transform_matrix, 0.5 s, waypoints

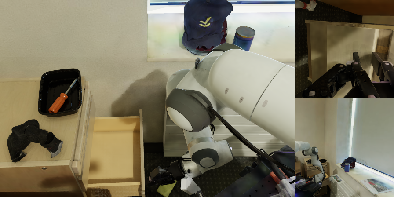R 415 137 -266, 34 79 -51, 21 47 86, 27. Camera 48 376 741, 56 -35 -75, -53 -85 0
matrix: -0.918 0.211 0.336 0.415 0.397 0.466 0.791 0.137 0.010 0.859 -0.511 -0.266; gripper: 0.027

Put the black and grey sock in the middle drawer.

matrix: -0.946 0.152 0.285 0.403 0.318 0.598 0.736 0.084 -0.059 0.787 -0.614 -0.200; gripper: 0.030
